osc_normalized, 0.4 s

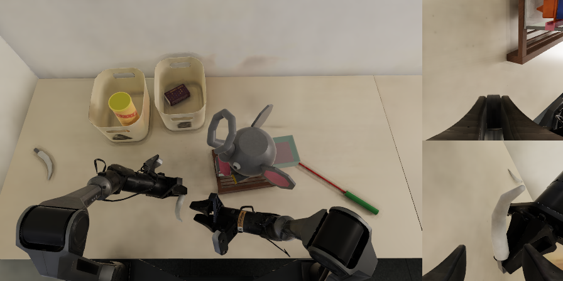R 167 62 108, 24 92 -32, 51 16 84, 46. L 237 112 80, 1 -71 -71, 4 -70 71, 12. Camera 21 8 915, 42 1 -91, 0 -100 -1

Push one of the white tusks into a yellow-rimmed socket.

[0.059, 0.126, -0.031, 0.010, 0.000, 0.011, 0.06, -0.004, 0.000, 0.003, -0.012, 0.005, -0.007, 0.89]
